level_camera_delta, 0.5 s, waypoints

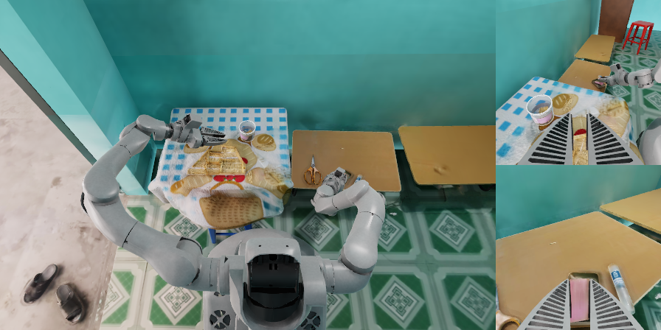R 470 1421 775, 50 57 65, 80 -1 -60, 27. L -127 1042 748, 77 58 27, 33 1 -95, 21. Camera 1502, -2 86 51, 100 2 0

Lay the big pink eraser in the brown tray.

R502506502499498500492 L500500500500500500501
